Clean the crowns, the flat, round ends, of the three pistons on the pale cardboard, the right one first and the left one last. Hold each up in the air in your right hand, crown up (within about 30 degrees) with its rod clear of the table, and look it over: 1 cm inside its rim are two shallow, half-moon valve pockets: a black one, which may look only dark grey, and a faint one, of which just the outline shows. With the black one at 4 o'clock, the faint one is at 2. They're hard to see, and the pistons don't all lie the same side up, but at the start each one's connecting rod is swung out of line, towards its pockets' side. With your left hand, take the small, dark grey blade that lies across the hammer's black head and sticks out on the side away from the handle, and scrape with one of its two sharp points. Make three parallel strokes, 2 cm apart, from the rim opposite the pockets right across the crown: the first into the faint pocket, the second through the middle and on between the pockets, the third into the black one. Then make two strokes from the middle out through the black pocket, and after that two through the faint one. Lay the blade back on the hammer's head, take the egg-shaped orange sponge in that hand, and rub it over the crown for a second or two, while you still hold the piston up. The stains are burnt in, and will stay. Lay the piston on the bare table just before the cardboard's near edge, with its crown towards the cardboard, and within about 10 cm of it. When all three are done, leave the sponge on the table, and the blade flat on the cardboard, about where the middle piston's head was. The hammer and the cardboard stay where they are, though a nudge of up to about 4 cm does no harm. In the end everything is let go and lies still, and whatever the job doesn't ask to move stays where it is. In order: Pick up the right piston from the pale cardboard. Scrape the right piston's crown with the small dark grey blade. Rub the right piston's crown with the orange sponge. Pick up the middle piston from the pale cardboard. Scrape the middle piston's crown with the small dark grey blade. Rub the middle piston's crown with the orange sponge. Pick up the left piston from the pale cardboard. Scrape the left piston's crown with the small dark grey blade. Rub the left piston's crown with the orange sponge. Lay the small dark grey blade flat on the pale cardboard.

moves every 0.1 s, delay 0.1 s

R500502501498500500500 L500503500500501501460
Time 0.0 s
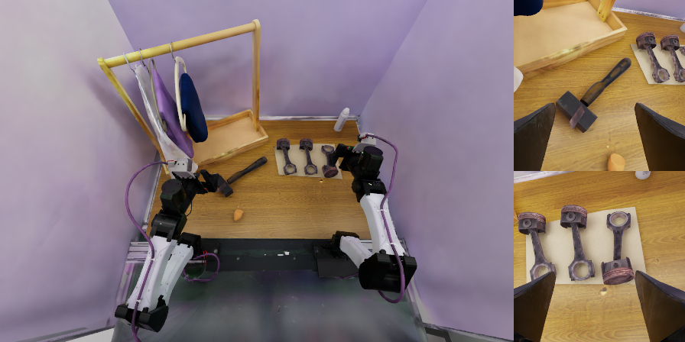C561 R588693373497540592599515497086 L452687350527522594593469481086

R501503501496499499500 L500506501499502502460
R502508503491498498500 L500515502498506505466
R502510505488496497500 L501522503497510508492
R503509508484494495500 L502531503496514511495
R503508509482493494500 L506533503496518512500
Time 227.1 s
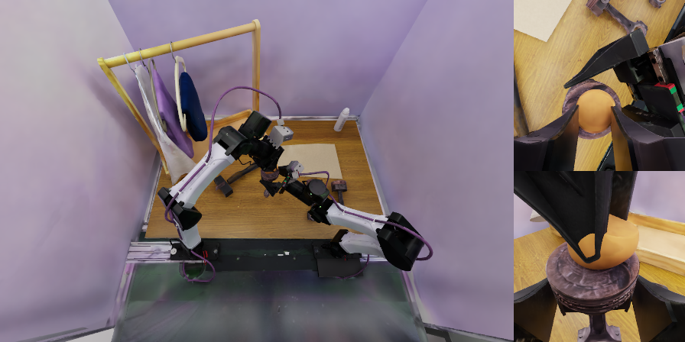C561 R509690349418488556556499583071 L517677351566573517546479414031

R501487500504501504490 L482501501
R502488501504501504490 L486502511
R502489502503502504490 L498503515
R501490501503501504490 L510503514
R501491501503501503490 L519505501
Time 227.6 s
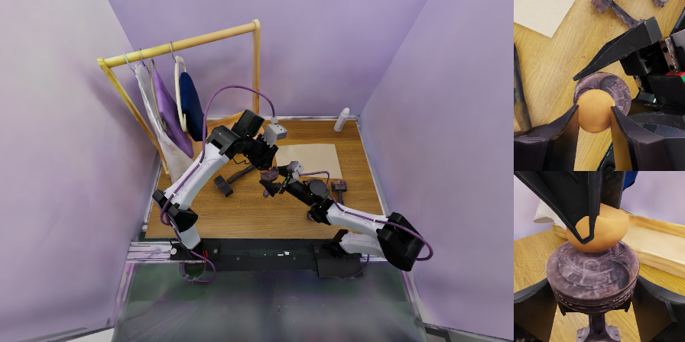C561 R509689349417487555556499583071 L514676353566572519547478415031

R501493501502500503490 L520507489
R500492499503500503490 L513507485
R500492499503499503490 L508506481
R500492499503499503490 L500506482
R500492499503499503490 L494507482499498502490
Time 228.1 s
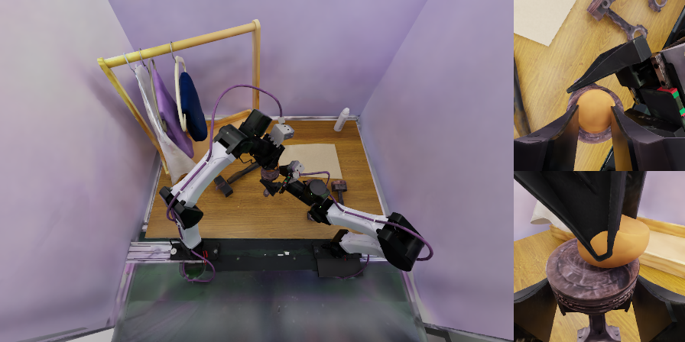C561 R509689349418487556557499582071 L519676352567572518545479413031

R500491499503500503490 L493506481498498502490
R501491501503501503490 L492505484498498502490
R501491502503501503490 L492504490498498503490
R501490502503501504490 L490502494498498503490
R501490502503501504490 L489501496498498503490
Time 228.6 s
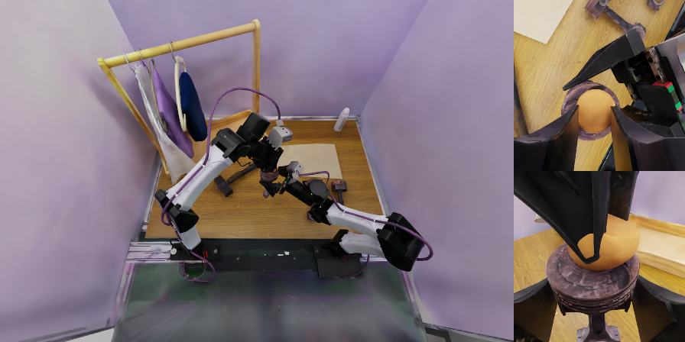C561 R508689348417487554555499584071 L517676350567572518546479413031

R501490501503501504490 L488501496498498503490
R501490501503501504490 L490501494498499503490
R501490501503501504490 L491501495
R501491501503501503490 L492500495
R501490501503501503490 L492500495
R501490501503501503490 L493500495
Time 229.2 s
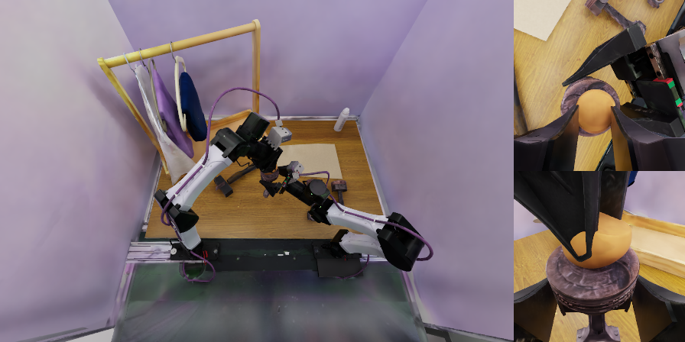C561 R509689349417487555556499583071 L516676350566573518546479414031

R500491500503500503490 L494500496
R500490500503500503490 L495500497
R500490500503500503490 L495500497
R500490500503500503490 L496500497
R500490500503500503490 L497500498
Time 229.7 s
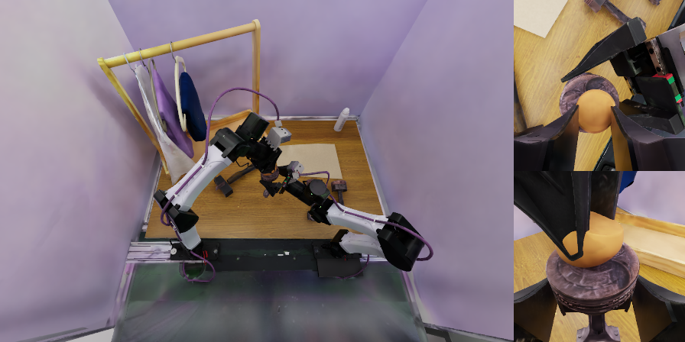C561 R509689349418487555556499583071 L515676349566573517546478414031

R500490500503500503490
R500490500503500503490
R500490500503500503490 L501500503
R500491499503500503490 L502500503
R500490499503500503490 L502500503
R500490499503499503490 L502500502
R500491499503499503490 L502500502
R500491499503499503490 L502500502
R500490499503499503490 L502500502
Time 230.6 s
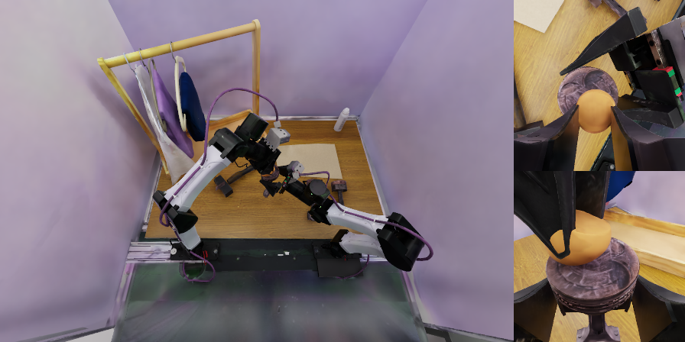C561 R509689349418487556556499583071 L514676348565574517547479414031

R500490499503499503490 L502498502
R500491499503500503490 L502496502
R500491499503500503490 L501492500
R500491499503500503490 L500487498
R501491500502502503490 L496486492
R503493501501504502490 L493487484
R506496502498509500490 L487494475
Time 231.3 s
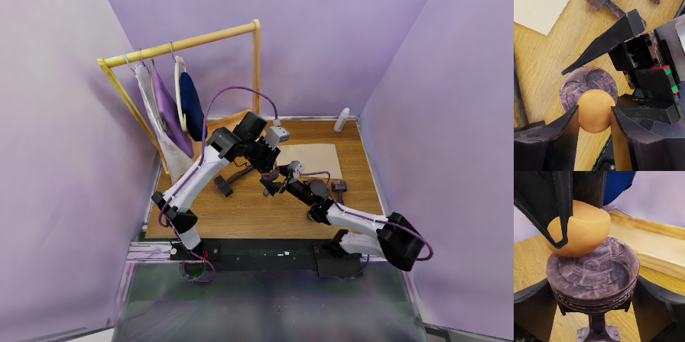C561 R509688349418486556557499582071 L514673348565573519547480414031

R509497502496513499490 L482496467
R513499502493518497490 L479501464498498500490
R516502505491522496490 L482503467498497500490
R519506509489525494490 L485510476498494502490
R521509511488527493490 L487515486497491503490
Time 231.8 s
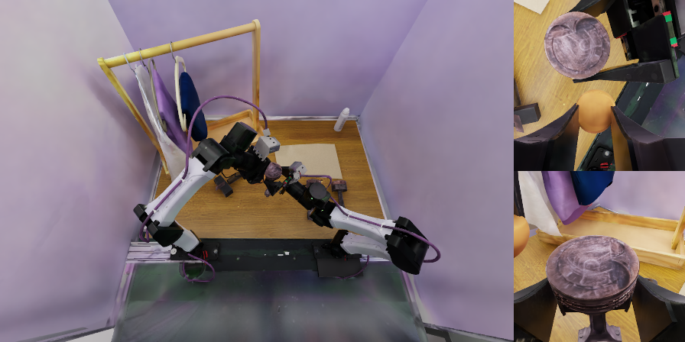C561 R512686350428489569569502572071 L504674337563575520549481415031

R523512511487528492490 L487521492497489504490
R524513510486529492490 L486522495497488504490
R525512508486529493490 L485521495497487504490
R525513507486528493490 L485519495498487504490
R525516507486528492490 L485520496498486504490
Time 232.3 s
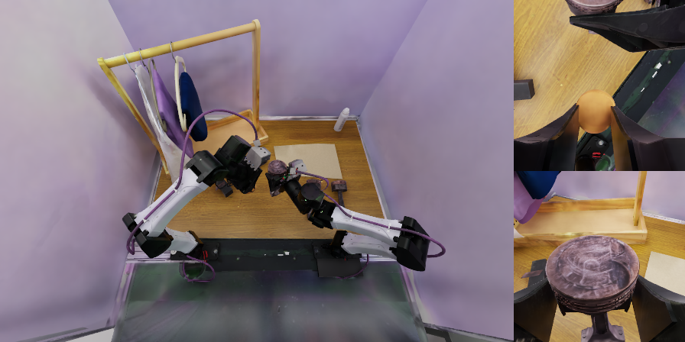C561 R518686353453501588588505547071 L496682333555580524561482423031

R525520506485528491490 L486521496498486504490
R524526505484528489490 L488525496498487504490
R525529503483528488490 L491527497498487504490
R527530502483528487490 L494531498498487505490
R529529501483528486490 L497532500498487505490
